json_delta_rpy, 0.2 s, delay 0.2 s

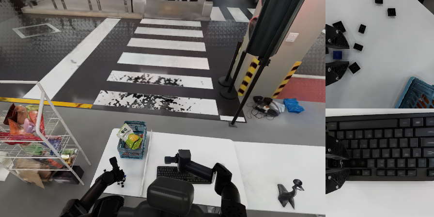R 459 -92 37, 4 0 -100, 100 5 4, 15. L 381 386 21, 30 17 -94, 51 -86 1, 23. Camera -101 31 1332, 69 3 -72, 6 -100 2

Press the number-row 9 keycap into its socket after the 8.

{"right": {"grip": 0.31}, "left": {"grip": 0.06}}
